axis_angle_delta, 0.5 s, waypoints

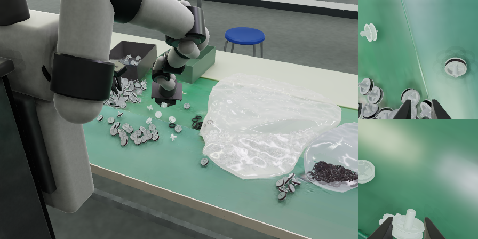R 516 -15 46, 37 32 -87, 46 -88 -13, 21. L 455 134 99, 18 -37 -91, -92 27 -29, 14. Camera -441 -506 692, 76 34 -55, 41 -91 0

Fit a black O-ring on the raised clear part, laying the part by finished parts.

right position: -3.5 4.7 5.9; rotation: 0.19 0.25 0.95 29.1; gripper: 1.5
left position: 1.5 -0.7 3.5; rotation: -0.73 -0.45 -0.52 22.8; gripper: 1.5
